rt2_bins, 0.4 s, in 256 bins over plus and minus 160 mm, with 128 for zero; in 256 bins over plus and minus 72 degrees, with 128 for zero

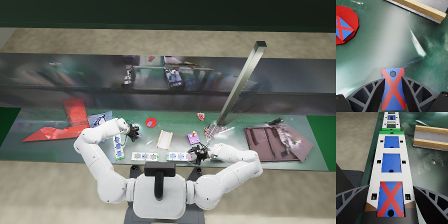R 300 -183 42, 0 79 -61, 100 0 0, 62. L 453 225 55, 11 -40 -91, -96 -29 1, 31. Camera -96 -41 1377, 51 2 -86, 3 -100 -1

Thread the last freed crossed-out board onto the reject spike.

0 128 128 128 128 128 128 119 204 88 159 129 128 169 206
